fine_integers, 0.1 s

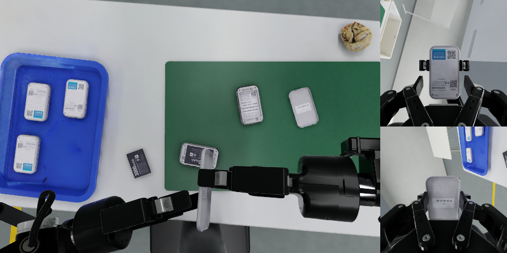R 240 5 354, -3 96 -28, -25 -28 -93, 59. L 213 24 354, 36 -92 17, 24 27 93, 76. Camera 307 31 695, 1 1 -100, 4 -100 -1
24041,536,35394,-18440,2088,2003,5934,21273,2379,35441,13127,4865,372,7586

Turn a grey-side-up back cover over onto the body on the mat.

24041,536,35394,-18440,2081,2009,5266,21281,1559,35748,13115,4855,387,7608
